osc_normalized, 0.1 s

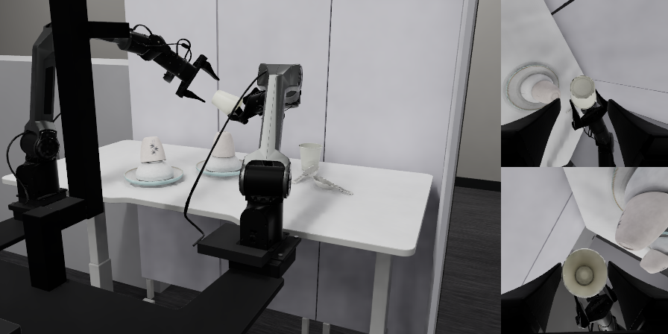R 519 8 199, 35 89 -28, -84 17 -51, 75. L 478 95 263, 67 -45 -59, 46 -37 81, 75. Camera -818 -645 426, 88 40 -27, 42 -91 1

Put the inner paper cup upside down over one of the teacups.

[0.000, 0.000, -0.002, 0.000, 0.000, 0.000, -0.47, -0.001, 0.002, 0.001, 0.000, 0.000, 0.000, -0.49]
